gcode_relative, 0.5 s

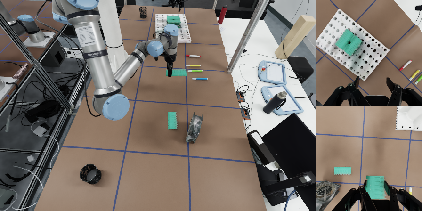R 448 -316 234, 4 3 -100, -4 100 3, 60. L 481 456 290, -5 -7 -100, 67 -74 2, 87. Camera 419 -1140 1004, -3 57 -82, 100 7 1

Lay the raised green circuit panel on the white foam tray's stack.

T1 G91 G1 X-3.3 Y72.1 Z59.3 A-2.0 B-0.5 C20.7 S25.8
T2 G91 G1 X-9.8 Y-78.8 Z48.8 A-0.8 B-1.1 C11.2 S87.2
